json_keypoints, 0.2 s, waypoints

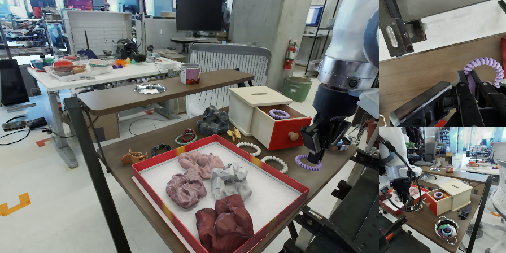R 423 -53 60, 0 0 -100, 16 99 0, 10. Camera 278 428 336, 69 -55 -46, -61 -79 4
{"arm": {"points": [423.8, -52.9, 180.1, 420.8, -68.1, 60.1, 425.8, -38.5, 60.0]}}

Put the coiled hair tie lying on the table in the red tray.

{"arm": {"points": [424.0, -54.4, 179.8, 421.8, -64.3, 59.8, 425.1, -44.6, 59.8]}}
